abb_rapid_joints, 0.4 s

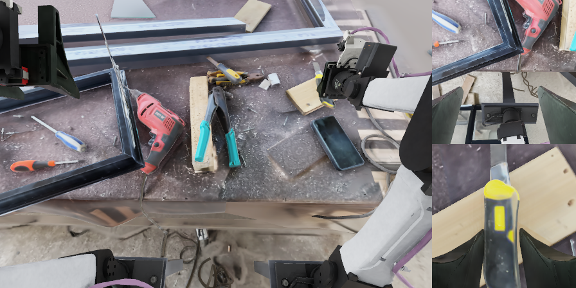R joints -14 123 75 11 -12 -9, 534 -335 38, 81 1 -59, 1 -100 0, 38. L joints 12 86 111 -88 6 9, 275 275 316, 46 -1 -89, 2 -100 2, 87. Camera 52 1 570, 46 2 -89, 2 -100 -1
T_ROB_R: MoveAbsJ [-14.4,122.5,74.9,10.8,-11.9,-8.7], vmax, fine, tool0;
T_ROB_R: g_MoveTo 38.3;
T_ROB_L: MoveAbsJ [11.9,86.3,111.0,-88.0,5.9,8.8], vmax, fine, tool0;
T_ROB_L: g_MoveTo 87.0;

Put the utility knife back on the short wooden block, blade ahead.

T_ROB_R: MoveAbsJ [-14.6,123.1,75.7,10.7,-12.7,-8.8], vmax, fine, tool0;
T_ROB_R: g_MoveTo 33.4;
